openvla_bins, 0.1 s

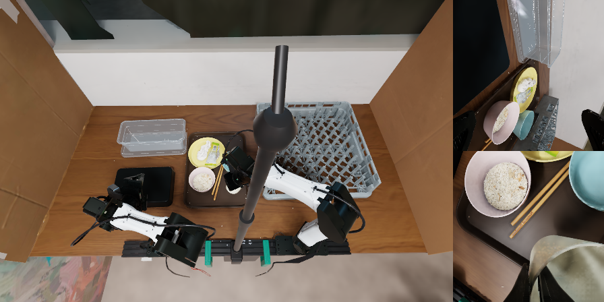R 13 122 926, -39 27 88, 83 -31 46, 8. L -318 130 876, 17 -48 86, 6 -86 -50, 90. Camera 1006, 0 -51 -86

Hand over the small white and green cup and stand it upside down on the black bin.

128 122 127 121 118 137 0 137 123 128 133 132 133 255
